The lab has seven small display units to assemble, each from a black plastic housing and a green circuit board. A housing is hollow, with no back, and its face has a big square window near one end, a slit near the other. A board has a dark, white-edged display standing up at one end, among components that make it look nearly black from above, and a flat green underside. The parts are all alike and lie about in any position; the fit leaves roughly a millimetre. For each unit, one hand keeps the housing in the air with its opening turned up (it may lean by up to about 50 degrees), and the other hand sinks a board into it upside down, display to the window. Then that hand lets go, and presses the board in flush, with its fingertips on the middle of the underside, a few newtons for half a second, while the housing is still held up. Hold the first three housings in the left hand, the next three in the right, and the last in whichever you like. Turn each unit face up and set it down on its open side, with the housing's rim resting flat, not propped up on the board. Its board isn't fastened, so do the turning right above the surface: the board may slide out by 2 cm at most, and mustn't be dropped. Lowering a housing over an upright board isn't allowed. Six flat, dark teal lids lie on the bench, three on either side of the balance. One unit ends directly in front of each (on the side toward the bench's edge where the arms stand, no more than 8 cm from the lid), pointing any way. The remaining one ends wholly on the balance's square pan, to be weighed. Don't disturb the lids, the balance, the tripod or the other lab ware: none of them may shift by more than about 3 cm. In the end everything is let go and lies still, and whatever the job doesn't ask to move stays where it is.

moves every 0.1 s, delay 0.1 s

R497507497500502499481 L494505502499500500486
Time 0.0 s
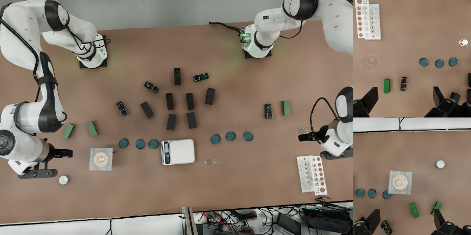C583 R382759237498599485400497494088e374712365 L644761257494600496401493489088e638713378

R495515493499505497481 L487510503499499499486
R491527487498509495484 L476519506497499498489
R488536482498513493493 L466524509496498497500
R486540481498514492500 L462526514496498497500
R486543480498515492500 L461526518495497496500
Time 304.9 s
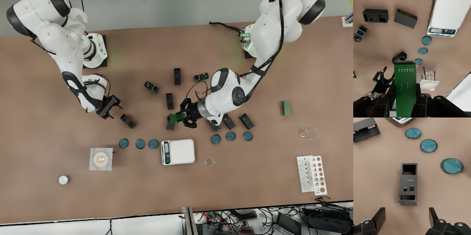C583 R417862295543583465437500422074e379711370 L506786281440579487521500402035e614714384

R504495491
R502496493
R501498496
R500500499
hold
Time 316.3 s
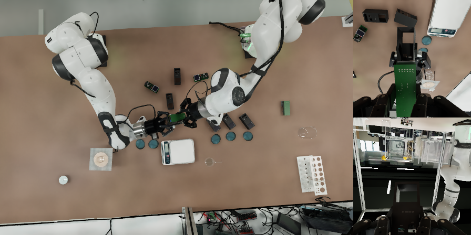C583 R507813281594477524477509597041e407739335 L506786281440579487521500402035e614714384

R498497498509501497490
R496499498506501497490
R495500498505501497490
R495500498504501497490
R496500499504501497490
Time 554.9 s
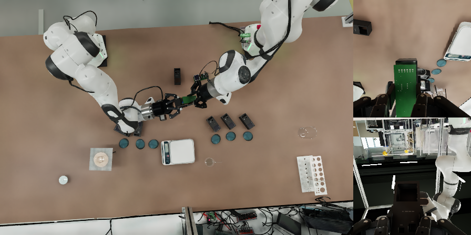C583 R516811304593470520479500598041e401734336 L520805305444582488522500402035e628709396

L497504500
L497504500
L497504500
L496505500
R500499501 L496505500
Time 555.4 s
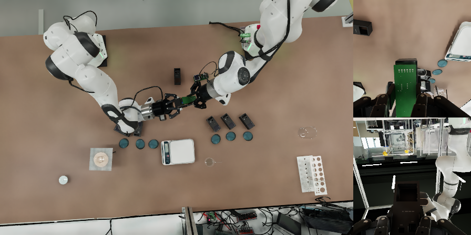C583 R516812304593470520479500598041e401734336 L520806305444582489522501402035e627709395

R500498501 L496505500
R501498502 L497504500
R501498502 L497504500
R501498502 L497504500
R501498502 L497504500
R502498502 L498503500
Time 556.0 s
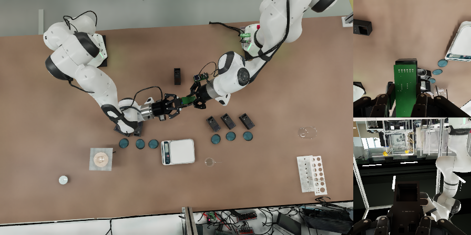C583 R516812304593470520479500598041e401734336 L519806305444582489521501402035e627709395

R502497502 L498503500
R502497502 L498503501
R502497502 L498503500
R502497502 L499502501
R502497502 L499501501
R502497502 L500500501
R502497502 L501499501
R502497502 L502498501
L502497500
R496503497 L504494498
R495504497 L505493498
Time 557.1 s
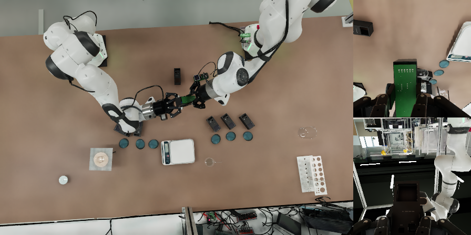C583 R517810305593469521478501598041e401734337 L519807306444582490521502402035e626709395

R496504497 L506492498
R496504497 L506491498500500501490
R496504497 L506491498
R496504497 L506491498
R497503498 L506491499
R498502499 L506492499
L506492500
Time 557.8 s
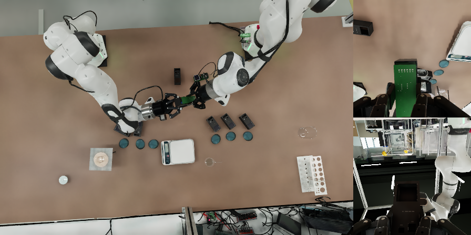C583 R516811304593470520479500598041e401734337 L519807305444582490521502402035e627709395

L505493501
L504495501
L504497501
L503499501
L502500501
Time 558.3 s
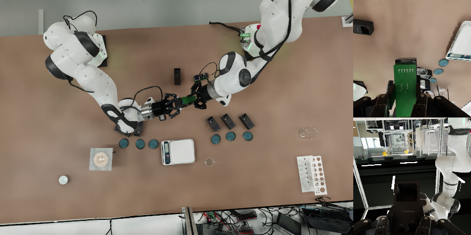C583 R516811304593470520479500598041e401734337 L520805305443582490520503402035e628709395

L502501501
L502501501
hold
hold
L500502499
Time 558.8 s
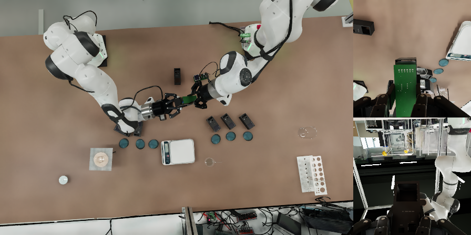C583 R516811305593470521479500598041e401734337 L520804306443582490520503402035e628709396

L500502499
L500502499
L500502499
L499501499
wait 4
L499502499
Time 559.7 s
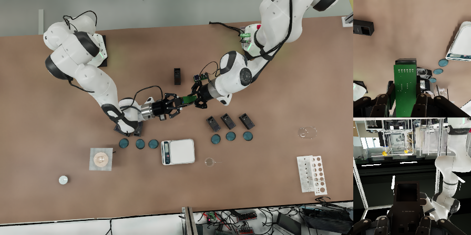C583 R516811305593470520479500598041e401734337 L521805306443582490521502402035e629709396

L498503499
L498504499
L497504499
L496505499
L496506499
L495507498
L495507498
L494507498
L494508498
L494507498
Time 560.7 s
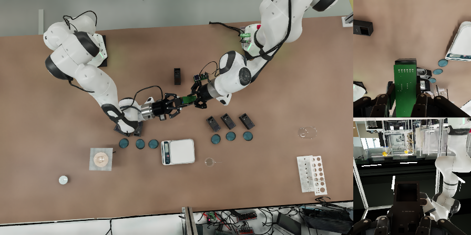C583 R516812305593470520479500598041e401734337 L520805305444582489521501402035e628709396

L494507498
L494506498
L495506498
L495505498
L495505498
L495505498
L495505498
L496503498
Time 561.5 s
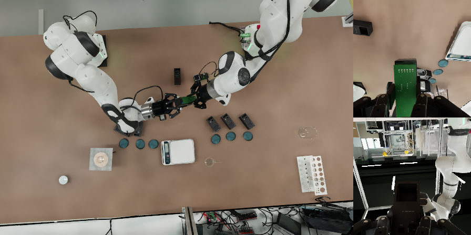C583 R516812305593471520479500598041e401734337 L520807305444582489521501402035e627709395

R500498500 L497501499
R500498500
L500498499
L501497500
L501497500
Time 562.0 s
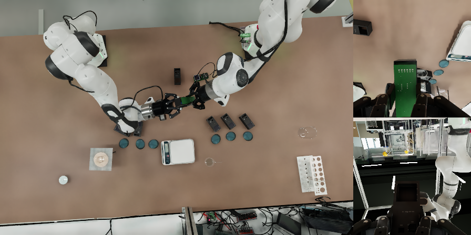C583 R516812304593470520479500598041e401734337 L519808305444582490521502402035e626710394

L501497500
L501498500
L501498500
L502498500
L502498500
L501499501
L501499501
L501499501
L501499501
L501499501
L501499501
L501499501
L501499501
hold
L501500501499500501490
hold
L500501500498499502490
L500502500498499502490
L500502500498499502490
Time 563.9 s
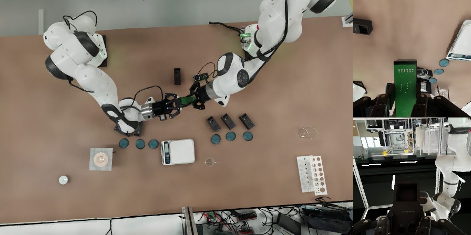C583 R516811304593470520479500598041e401734337 L518807305443581490521502402035e626709394

L500502500498499501527
L500502500498499501527
L500502500498499501527
L500502502498499500521
R499501499 L500503503499500500512
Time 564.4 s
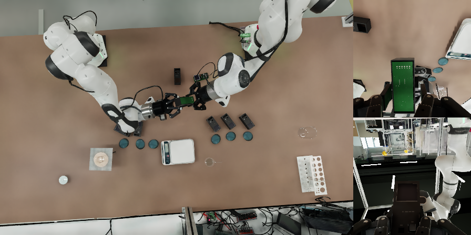C583 R516811305593470520479500598041e401734337 L518807304441580489521502402054e626709394

R499501498 L500502504
R499501498 L500501503
R499501498
R499501498
hold
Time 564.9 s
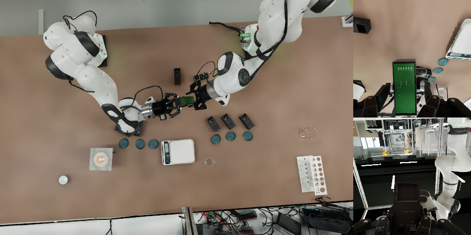C583 R516811305593470520479500598041e401734337 L519808305441580488521501402062e626709394

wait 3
L501497500
L504494501
L508489502499500501460
L513486503499500502460
L515487503500500502460
L515489502500500502460
L512494501500500502460
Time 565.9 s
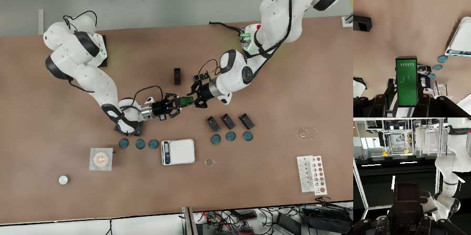C583 R516811305593470520479500598041e401734337 L520804306440579487521501402036e629709396

L509497501501500501468
L506500500501500500478
L504501499501500500487
L503501498
L503500498
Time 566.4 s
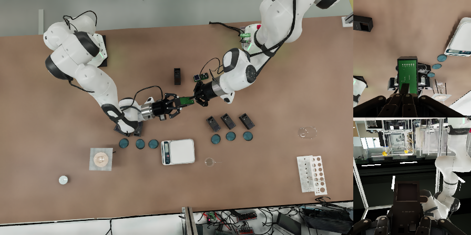C583 R516811304593470520479500598041e401734337 L522803306438578487522501402000e632709398

L503500498
L502500499
hold
hold
hold
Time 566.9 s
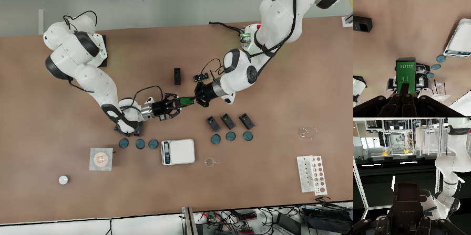C583 R516811304593470520479500598041e401734337 L523803306439578487522501402000e632709398

hold
hold
L498500499
L497502499
L494506498
L491510497
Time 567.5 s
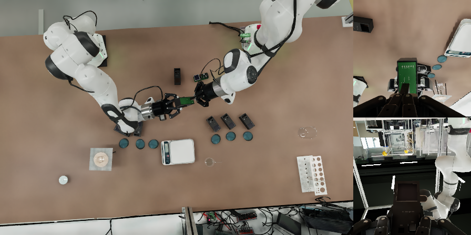C583 R516811304593470520479500598041e401734337 L523803306439578488521502402000e632709398

L488513497
L486516496
L485516495
L484514494
L484512493
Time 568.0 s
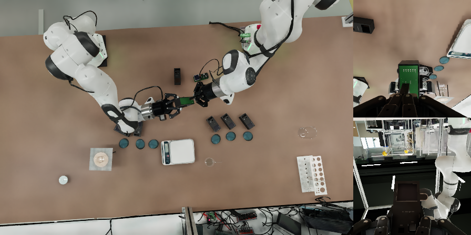C583 R516811304593470520479500598041e401734336 L522806307438578489521503402000e630709397

L484511492
L484511491
L484511491497499499500
L485510491497499499500
L486508491497498499500
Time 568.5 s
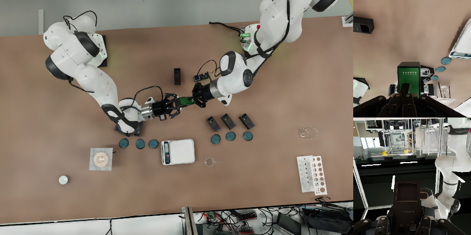C583 R516811304593470520479500598041e401734336 L520809307438578490520503402000e628709395

L487506492498498500500
L488505493498498500500
L489505493
L490505493
L491505494
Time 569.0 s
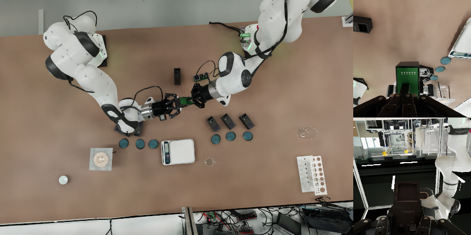C583 R516812304593470520479500598041e401734336 L519810306438578489520503402000e626709394

R501498501 L493504496
R502497502 L495504498
R503495504 L496502499
R503494505 L497502500
R504494505 L498501501
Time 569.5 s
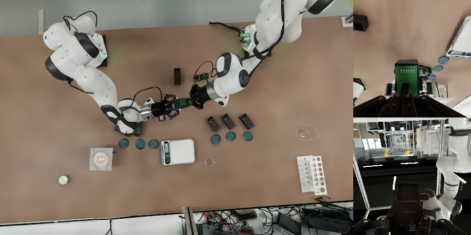C583 R515813303594471519479499598041e401734336 L517810304439578488521501402000e624710393

R504494505 L498502501
R504494505 L498502501
R504494505 L498502501
R504494505 L498502501
R504494505 L498502501
R504494505 L498502501
R504494505 L498502501
R504494505 L498502501
R504494505 L502497502
R504494505 L505493503
R504494505 L514483504500500500540
R503494504 L523473506501500500540
R502496502499499500490 L535471502504499501540
R498499499499499502490 L545473499509497503540
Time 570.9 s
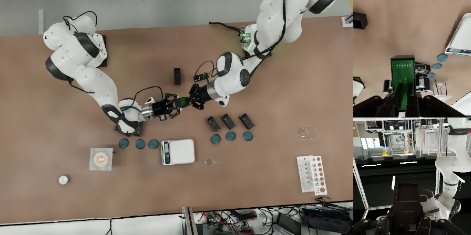C583 R517812304593470521478500598041e401734336 L517807304438577487521501402016e626710394

R491508494498498507490 L554484490514495505540
R485515490497497511490 L557495485518494507539
R484516487498498511490 L546500490516494507531
R477519489495498515490 L540502488517495509522
R472522494493498518490 L536503486519494510513
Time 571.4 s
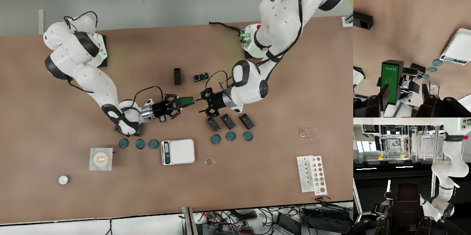C583 R516813304594476526475503597041e401733337 L532804297434574493529516406059e631709394

R474520496494498517490 L529502488516496509500
R468519505491500517490 L531504483517495509500
R462520515489501518490 L531504481518495510500
R465517517490502515490 L525502486515496509500
R458518517488501516490 L527502485516495510500
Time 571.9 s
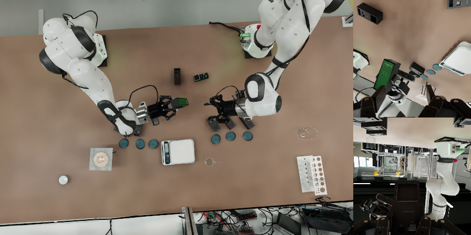C583 R509820305595496530470510595041e398728341 L543807290426567501533538414068e630710389

R453520514486499516490 L528500485518495511500
R457519510489499514490 L523498490515496510500
R455520499490497514490 L525498489515495510500
R453523491491494514490 L523497491516495511500
R457523488492494513490 L521496494515495511500
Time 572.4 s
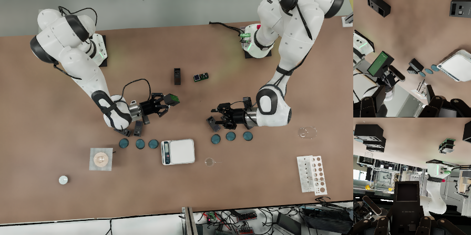C583 R498825309593515534463519591041e393722349 L550809284419558505535555424068e627712382

R459523478494492513490 L521495494516495511500
R462523470496491513490 L521494495517495511500
R464524466498490513490 L520493496517495511500
R467527459500489512490 L520492497517494511500
R469529457501488511490 L519492498518494512500
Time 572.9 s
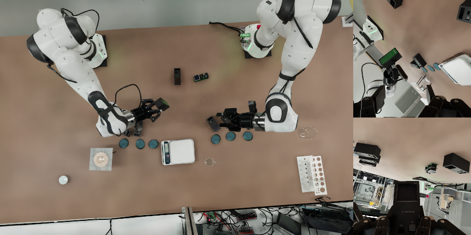C583 R485831303584533544448523582041e392722347 L556810280412547507532570437068e625714376

R470531456503487510490 L518491500518494512500
R478526466504491508490 L514490502514496509500
R478525465505490507490 L514490502514496509500
R477525464505489508490 L514488503515495510500
R474525459505487509490 L516487502516495512500
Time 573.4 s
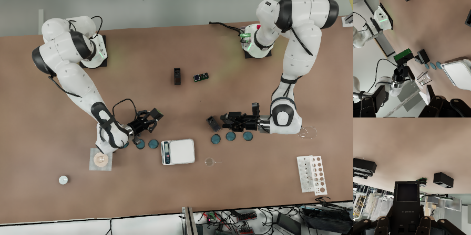C583 R477838291572543555434519573041e393730337 L560811278407536506528582450068e624717370

R478521465505490507490 L515488503513496510500
R477523463505490507490 L516488504514496510500
R475525462504488508490 L515488504515495511500
R473526458504487509490 L516486504516494512500
R472527453504486510490 L519487505519493514500
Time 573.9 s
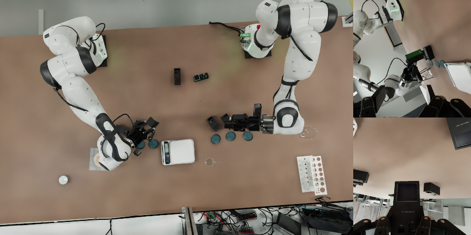C583 R472843281561547564423514563041e395740327 L563811277404527504524589462068e624718367

R472528451504485510490 L521488506521491516500
R476525460505489508490 L518488508517493514500
R478526463504490507490 L519488508518492514500
R478526466503490507490 L519486507519492516500
R480526472500491508490 L519485507519492516500
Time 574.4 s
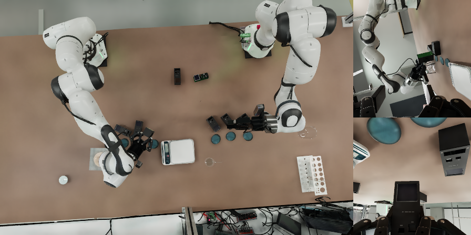C583 R465849266544551573413506548041e397761315 L568812274401513497514597482068e624721362

R483527477497493509490 L518486508517493515500
R488528487494496510490 L514486509513496511500
R491527495491498510490 L510484510509498509500
R494526501488499511490 L507482510506500507500
R494525505486500510490 L506482510505500506500
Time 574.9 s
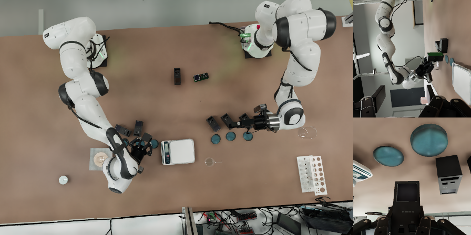C583 R463856260535560572409503542041e399772312 L572813274401505490505600496068e625723360

R490521510486500510490 L506483510504500506500
R486517513486500510490 L506483510504500506500
R483515515486501510490 L506485509503500505500
R482514516486501509490 L505488508502500503500
R481513517486501509490 L502490506e509494508
